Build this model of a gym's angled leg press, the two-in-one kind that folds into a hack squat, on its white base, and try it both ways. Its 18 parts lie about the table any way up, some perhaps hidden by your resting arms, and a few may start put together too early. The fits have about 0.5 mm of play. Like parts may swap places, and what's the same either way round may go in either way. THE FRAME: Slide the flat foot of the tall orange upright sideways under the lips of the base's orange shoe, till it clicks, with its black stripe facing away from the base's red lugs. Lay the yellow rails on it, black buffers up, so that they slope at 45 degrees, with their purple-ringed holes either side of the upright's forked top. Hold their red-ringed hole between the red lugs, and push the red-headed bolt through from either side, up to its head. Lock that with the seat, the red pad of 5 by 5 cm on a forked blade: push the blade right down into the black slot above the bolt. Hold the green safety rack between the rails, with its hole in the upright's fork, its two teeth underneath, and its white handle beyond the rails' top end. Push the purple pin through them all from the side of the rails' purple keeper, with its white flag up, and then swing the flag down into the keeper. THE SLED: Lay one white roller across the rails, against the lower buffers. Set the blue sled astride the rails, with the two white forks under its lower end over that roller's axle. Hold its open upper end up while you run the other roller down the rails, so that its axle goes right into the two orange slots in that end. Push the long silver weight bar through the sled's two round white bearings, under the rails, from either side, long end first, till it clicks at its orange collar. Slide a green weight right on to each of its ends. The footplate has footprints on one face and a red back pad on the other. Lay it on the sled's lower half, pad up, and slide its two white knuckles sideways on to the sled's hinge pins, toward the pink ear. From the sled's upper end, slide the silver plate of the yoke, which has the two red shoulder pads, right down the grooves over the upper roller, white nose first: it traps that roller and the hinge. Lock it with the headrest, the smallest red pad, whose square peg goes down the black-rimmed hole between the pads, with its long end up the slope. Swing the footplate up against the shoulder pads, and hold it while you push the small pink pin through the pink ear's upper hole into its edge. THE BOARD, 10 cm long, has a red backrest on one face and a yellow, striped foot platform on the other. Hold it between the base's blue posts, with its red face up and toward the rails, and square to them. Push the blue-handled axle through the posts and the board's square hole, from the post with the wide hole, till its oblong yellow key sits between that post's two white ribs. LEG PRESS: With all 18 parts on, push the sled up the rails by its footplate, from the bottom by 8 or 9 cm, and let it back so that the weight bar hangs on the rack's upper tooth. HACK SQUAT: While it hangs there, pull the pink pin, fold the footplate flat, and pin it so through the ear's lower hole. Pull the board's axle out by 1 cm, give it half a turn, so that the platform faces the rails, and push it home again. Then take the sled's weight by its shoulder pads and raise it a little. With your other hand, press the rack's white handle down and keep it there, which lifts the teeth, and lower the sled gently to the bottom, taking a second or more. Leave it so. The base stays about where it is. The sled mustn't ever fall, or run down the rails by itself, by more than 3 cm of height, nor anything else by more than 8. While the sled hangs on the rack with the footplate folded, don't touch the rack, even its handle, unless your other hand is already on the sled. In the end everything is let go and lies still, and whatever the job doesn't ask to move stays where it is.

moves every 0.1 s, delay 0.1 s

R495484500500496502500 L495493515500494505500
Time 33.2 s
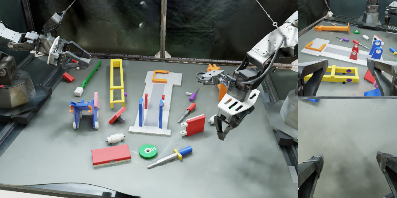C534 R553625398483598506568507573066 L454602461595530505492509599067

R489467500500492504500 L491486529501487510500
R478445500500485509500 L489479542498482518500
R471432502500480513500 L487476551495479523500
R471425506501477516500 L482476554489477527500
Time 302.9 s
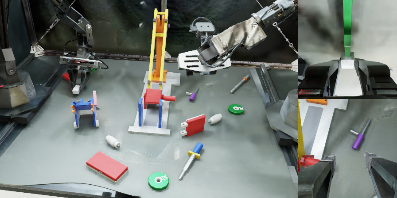C534 R539612456493573568600504506034 L434640475488586450402499521022

R504535529479535501500 L503497503
R503540525482531502500 L503497503
R500535515489519503500 L503498503
R498529508494510503500 L503498503
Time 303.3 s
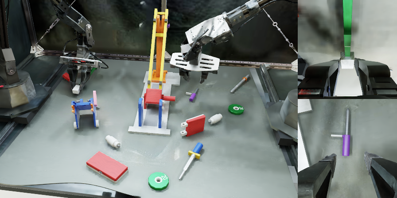C534 R542626465518586547594500465034 L434640475488586450402499521022

R495515502498503503500 L503498503
R497505501 L503498503
L503497503
L502498502
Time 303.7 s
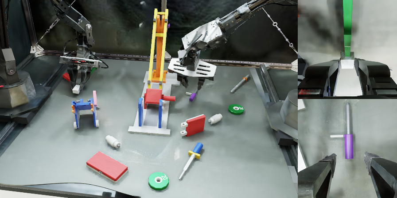C534 R541632466518588543592500461034 L435640475488586450402499521022

L502499501
L501499501
L501499501
L501499502
L501499501
hold
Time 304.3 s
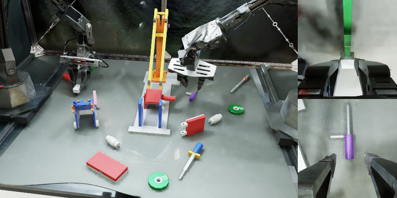C534 R541632466518588543592500460034 L435639476489586451402499521022

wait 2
R500501500
R500504500
R500506500
R501507500
R503507500
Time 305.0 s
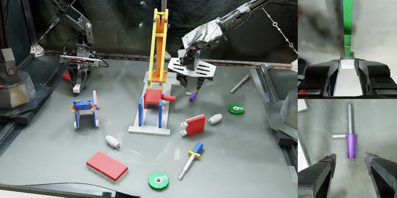C534 R540632466517589543591502460034 L435639476489586451402499521022

R504508500
R504509500
R503510500
R503510499
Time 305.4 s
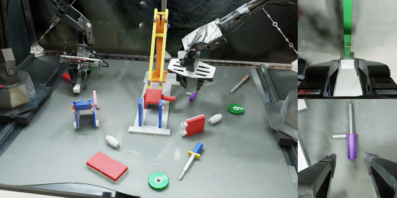C534 R540633466517589543591503459034 L435639476489586451402499521022

R504508499
R504509499
R503509500
R503510500
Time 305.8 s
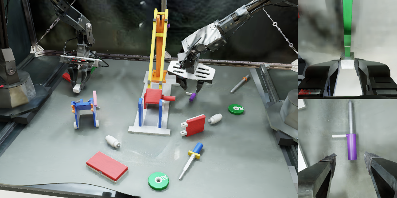C534 R540635466517589543591503459034 L435639476489586451402499521022

R503510499
R504508499
R504508499
R504509499
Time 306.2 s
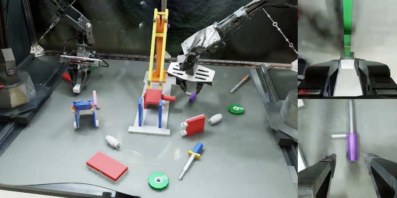C534 R540636466517589543591503459034 L435639476489586451402499521022

R504510499
R504511499
R503508500
R503508499
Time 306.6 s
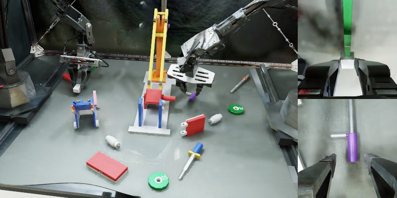C534 R540638466517589543591503459034 L435639476489586451402499521022

R504509499
R504510500
R504510499
R504508499
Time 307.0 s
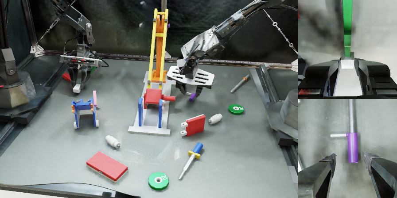C534 R540640466517589543591503459034 L435639476489586451402499521022

R504508500
R504509500
R504510499
R504509499
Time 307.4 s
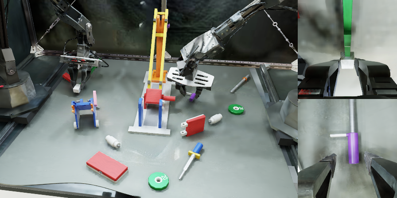C534 R540641466517589543591503459034 L435639476489586451402499521022

R504509499
R504510499
R505510499
R504508499
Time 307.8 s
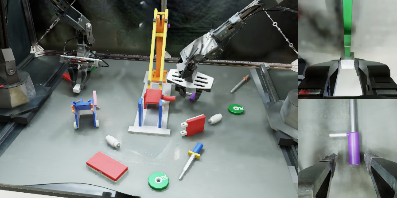C534 R540643466517589543591503459034 L435639476489586451402499521021

R505506499
R504505499
R504504499
R504504499
R504505499
R504504499
R504504499
R504504499
R504504499
R504504499
R503503499
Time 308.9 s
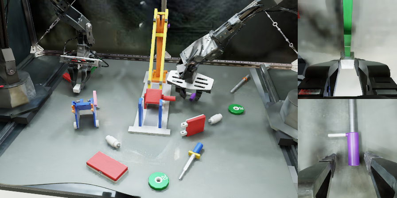C534 R540644466517589543591502460034 L435639476489586451402499521021

R502502499
R502502499
hold
R500500500
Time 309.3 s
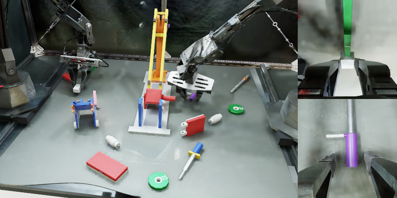C534 R540644466518588543592502460034 L435639476489586451402499521021

R500500500
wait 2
R500500500500500500466
R500500500500500500466
R500500500500500500481
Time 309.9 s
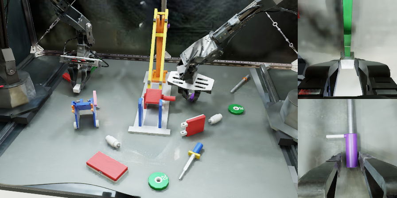C534 R541644466518588544592501460016 L435639476489586451402499521021

R500500500500500500488
R500500499500500500488
R500500500500500500488
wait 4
R499493500
R499486500
R498487500
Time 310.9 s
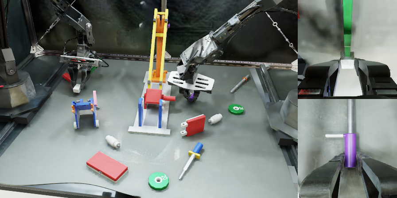C534 R541644466519588543591500460013 L435639476489586451402499521021

R496489500
R494492500
R494493501
R494494501
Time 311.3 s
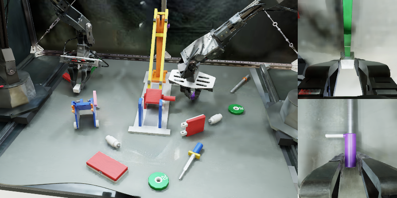C534 R542642466520588543591500459013 L435639476489586451402499521021

R494494501
R494494501
R494494501
R494494501
R494494501
R494495501
R496497500
R498498500
R498498500
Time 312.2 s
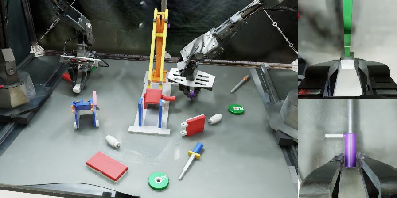C534 R541641466518588543591501459013 L435639476489586451402499521021

R498499500
R498499500
R498499500
R498499500
R498499499
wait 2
L500482501501505499490
L500464501501509499490
L499450504504524497490
L495446507507536496490
L494451511509543497490
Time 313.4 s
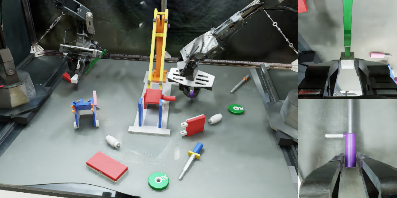C534 R541641466518588543591501459013 L434627477482588456408500539021

L495457515510545497490
L498463518511545499490
L502465520511545499490
L507464521511545501490
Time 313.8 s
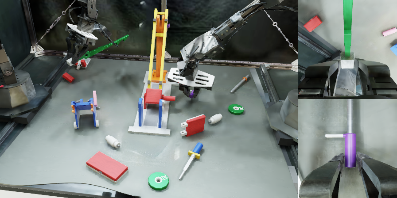C534 R541641466518588543591501459013 L433612482467592481442496582021

L510463523511545502490
L516462525512544503490
L522460526513544504490
L530457526514543506490
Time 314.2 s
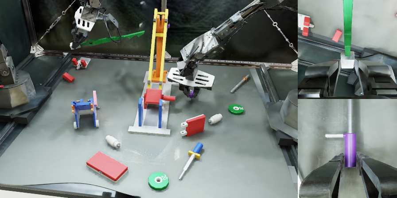C534 R541641466518588543591501459013 L436600489462592513496484599021

L536455526515543507490
L545454525517542510490
L552453523518541511490
L561454519519539513490
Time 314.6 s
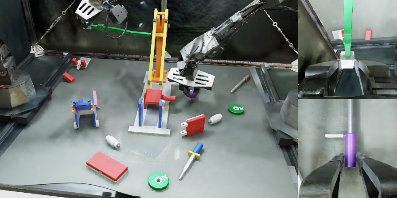C534 R541641466518588543591501459013 L449584498470583548549470582022

L566454516520537514490
L571457510521534516490
L574459506522532516490
R496483495499499502490 L577463501523530517490
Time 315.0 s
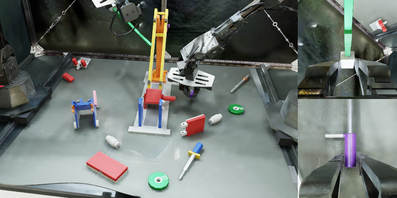C534 R541641466518588543591501459013 L472569502485564575585470543022

R492467491498497504490 L578465497525529518490
R487447486496493509490 L578473497527527520490
R484435483494490513490 L578480499528526520490
R485428482494488518490 L559497510521518514490
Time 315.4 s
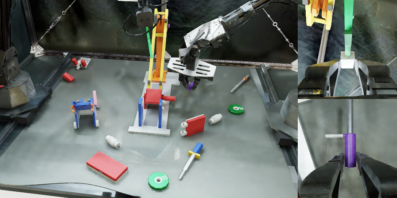C534 R537628463509591541593507465013 L499559501503537593599488502022

R488427481494487520490 L540510519514512509490
R492426481496484521490 L520513521507505504490
R496426481497483521490 L508510520504501502490
R500426479500482522490 L503509516
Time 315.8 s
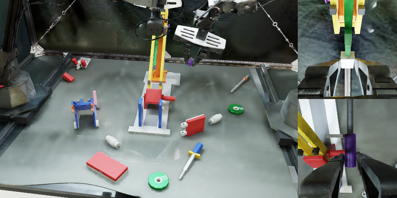C534 R534601457480592534594528481013 L512563506513524596599499487022

R502427478502481522490 L502508513
R503432481507474519490 L501505508
R501437484512469516490 L501501505
R497441498515468512490 L501499503
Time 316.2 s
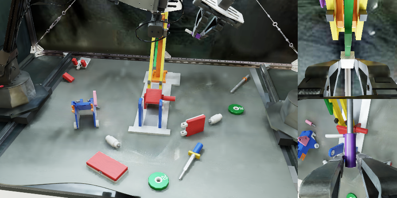C534 R536576449449581528586551511013 L513565509513523596599500487022

R494444510516469510490 L500500502
R493448521518472509490 L500499502
R493449524519474509490 L500499502
R493450527522475510490 L500498502
